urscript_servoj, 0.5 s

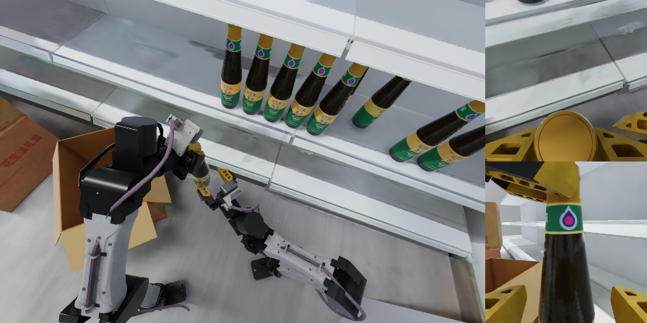R joints 44 62 30 50 18 -6, 295 -21 357, 87 40 29, 42 -91 -1, 59. L joints -23 99 135 -75 23 17, 347 11 440, 51 -63 -58, -78 -63 0, 33. Camera 65 -6 905, 43 -20 -88, -23 -97 11
servoj([0.7603, 1.0906, 0.5269, 0.8675, 0.3157, -0.0997]) # right
rq_move(96) # right
servoj([-0.4075, 1.7321, 2.3504, -1.3005, 0.3973, 0.2952]) # left
rq_move(166) # left

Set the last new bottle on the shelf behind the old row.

servoj([0.7563, 1.0680, 0.5478, 0.8669, 0.3120, -0.1209]) # right
rq_move(95) # right
servoj([-0.4124, 1.7420, 2.3652, -1.2922, 0.4225, 0.3102]) # left
rq_move(255) # left
